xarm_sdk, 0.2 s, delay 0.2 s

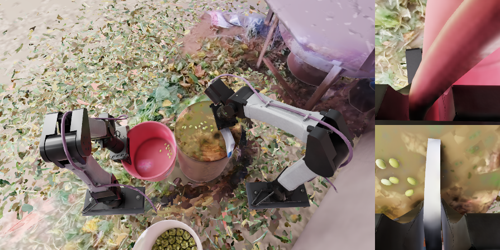R 247 -106 385, 34 8 -94, 23 -97 0, 18. L 169 295 226, 0 -25 -97, 4 -97 25, 13. Camera -139 38 1141, 47 -1 -88, -4 -100 0
right.set_servo_cartesian([247.1, -106.4, 384.6, 179.8, -20.2, 13.6])
right.set_gripper_position(173)
left.set_servo_cartesian([168.9, 294.9, 225.7, 165.3, 0.5, 2.1])
left.set_gripper_position(128)

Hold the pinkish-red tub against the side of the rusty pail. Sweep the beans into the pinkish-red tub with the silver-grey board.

right.set_servo_cartesian([239.6, -77.9, 375.0, 180.1, -19.9, 14.6])
right.set_gripper_position(0)
left.set_servo_cartesian([168.9, 295.4, 225.6, 165.2, 0.6, 2.1])
left.set_gripper_position(0)
